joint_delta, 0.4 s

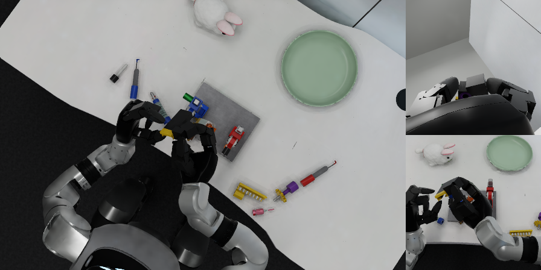R joints -43 -26 69 -23 91 -34 -65, 303 44 259, 47 62 62, 85 -14 -51, 38, tips -11 51 135, -12 97 133, -47 33 64. L joints -6 29 -24 7 -7 -45 39, 288 103 227, 32 -88 35, 55 48 69, 26, tips 5 65 124, 8 99 131, 44 39 55. Camera 242 -26 1392, 6 4 -100, 50 -87 0

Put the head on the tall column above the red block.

R500500500500500500500462t500500500m500500500 L487484494484519533511497t500499500i500501500
